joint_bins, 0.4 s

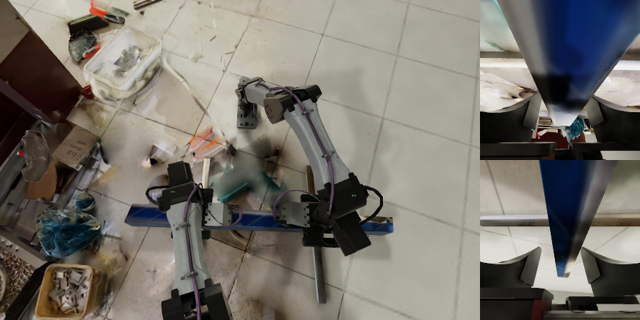R joints 116 136 126 -76 1 115, -241 29 79, -2 6 -100, 1 -100 -6, 83. L joints -71 121 94 -62 -1 108, 172 17 54, 3 -2 -100, -1 100 -2, 84. Camera 1 162 886, 2 -37 -93, -100 -5 0

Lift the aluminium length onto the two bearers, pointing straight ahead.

128 132 160 96 128 128 245 128 122 153 97 126 126 248
